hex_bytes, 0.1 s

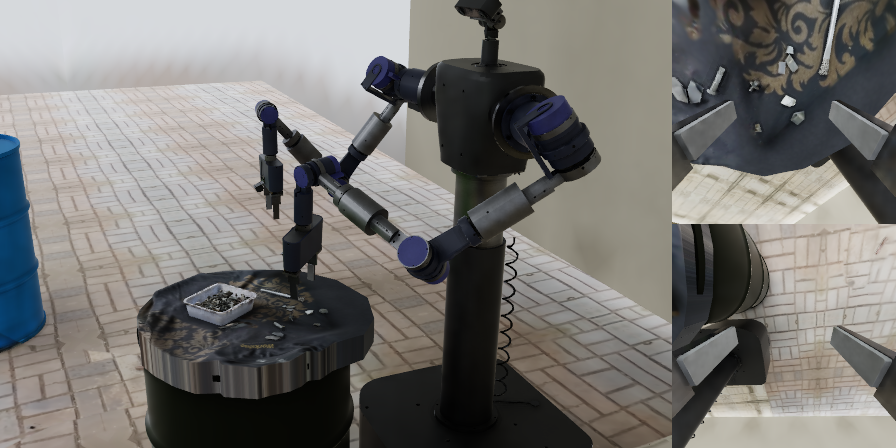R -203 765 2223, 1 100 0, -31 0 95, 90. L -86 801 1735, -3 99 15, 41 -12 91, 90. Camera 889, 0 34 94, 100 0 0

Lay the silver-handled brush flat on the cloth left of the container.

8008008008008008000148C38DE88682A80284C009
